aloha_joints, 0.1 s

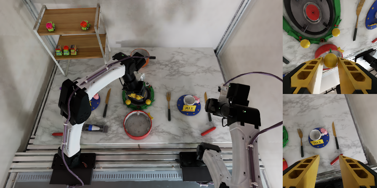R joints -13 46 50 -61 -1 -1, 203 -355 196, 53 -12 -84, -23 -97 0, 42. L joints -38 120 109 -75 18 -24, 292 -2 138, -15 -28 -95, -24 -92 31, 29. Camera -109 -6 850, 50 -1 -86, -1 -100 1
[-0.666, 2.099, 1.904, -1.308, 0.307, -0.418, 0.31, -0.225, 0.805, 0.878, -1.064, -0.009, -0.017, 0.45]

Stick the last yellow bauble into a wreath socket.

[-0.727, 2.274, 2.093, -1.485, 0.159, -0.673, 0.25, -0.225, 0.805, 0.878, -1.064, -0.009, -0.017, 0.46]
